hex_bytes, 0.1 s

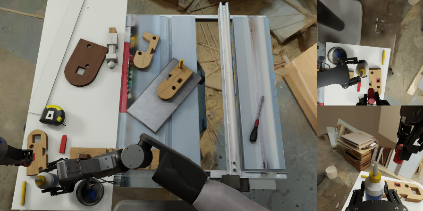R -294 826 76, -94 29 -20, -22 -5 97, 42. L -325 738 113, -1 100 0, -99 -1 -11, 18. Camera 909, 0 95 33, 100 0 0

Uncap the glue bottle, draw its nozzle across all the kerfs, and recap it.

7C28088267F97FE806FFF8567EE804800800800FFF
